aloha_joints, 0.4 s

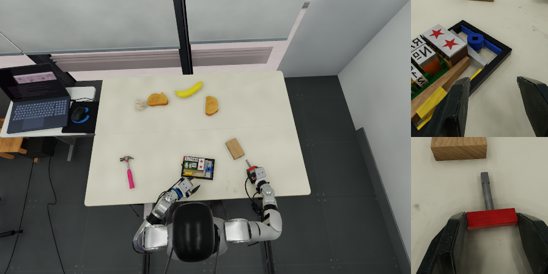R joints 1 -54 20 28 48 -10 24, 270 -300 9, 82 23 -52, 28 -96 1, 47. L joints 0 30 -31 -27 -10 30 -24, 214 6 59, 48 -74 -47, -84 -54 0, 44. Camera 68 -35 1104, 35 -2 -94, -7 -100 0
[-0.006, 0.519, -0.540, -0.473, -0.169, 0.531, -0.420, 0.54, 0.018, -0.951, 0.341, 0.485, 0.839, -0.179, 0.420, 0.57]

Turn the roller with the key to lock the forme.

[-0.006, 0.519, -0.540, -0.473, -0.169, 0.531, -0.420, 0.55, 0.013, -0.945, 0.337, 0.506, 0.841, -0.189, 0.440, 0.73]
